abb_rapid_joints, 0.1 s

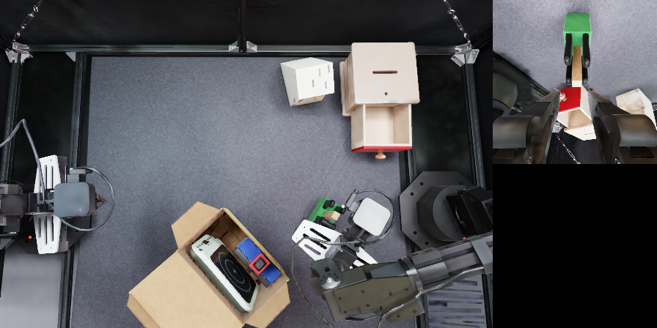R joints 19 1 9 -18 99 141, -32 -178 187, 37 -25 -90, 52 85 -2, 29. L joints 1 -48 41 2 71 -4, 17 267 228, 4 -45 -89, 99 10 -1, 0. Camera -3 -1 857, 14 0 -99, 0 -100 0
T_ROB_R: MoveAbsJ [19.2,0.8,8.8,-17.5,99.3,141.3], vmax, fine, tool0;
T_ROB_R: g_MoveTo 29.1;
T_ROB_L: MoveAbsJ [0.9,-48.3,40.8,2.0,70.8,-4.3], vmax, fine, tool0;
T_ROB_L: g_MoveTo 0.0;

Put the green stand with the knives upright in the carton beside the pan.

T_ROB_R: MoveAbsJ [19.1,0.8,10.5,-18.5,97.8,142.3], vmax, fine, tool0;
T_ROB_R: g_MoveTo 29.6;
